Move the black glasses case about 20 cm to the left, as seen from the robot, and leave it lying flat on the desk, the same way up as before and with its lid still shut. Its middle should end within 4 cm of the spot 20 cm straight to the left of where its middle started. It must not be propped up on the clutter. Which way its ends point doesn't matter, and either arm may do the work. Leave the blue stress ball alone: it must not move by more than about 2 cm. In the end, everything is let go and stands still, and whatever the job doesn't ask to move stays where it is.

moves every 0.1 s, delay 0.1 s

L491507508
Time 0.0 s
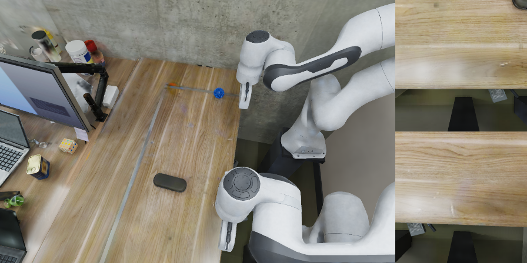C558 R548679403501600500518500598078e661593382 L523679284502600498521501598078e634592260

L482513517
L467525532500501500500
L455536545
L446546555501501498500
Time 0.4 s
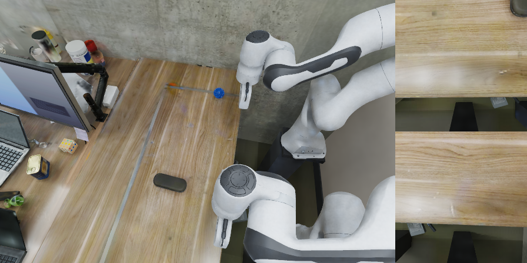C558 R548679403501600500518500598078e661593382 L518681287499600498522502597078e628590261

L441553560501500497500
L438557560501500496500
L438559560501500496500
L438561559501500497500
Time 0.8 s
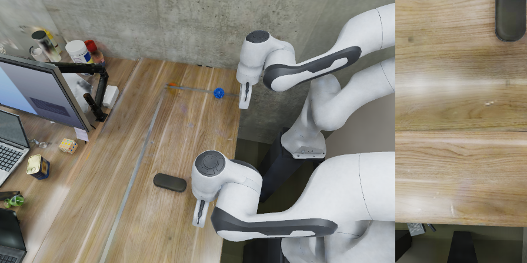C558 R548679403501600500518500598078e661593382 L504693302498600498525502597078e603586268

L438562558
L440564556
L441566553500500499500
L444567549
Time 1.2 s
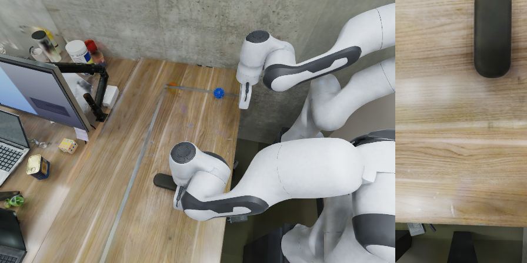C558 R548679403501600500518500598078e661593382 L488709318500600500525500597078e577591277

L448568546
L456562538499501500500
L462557532
L471545524
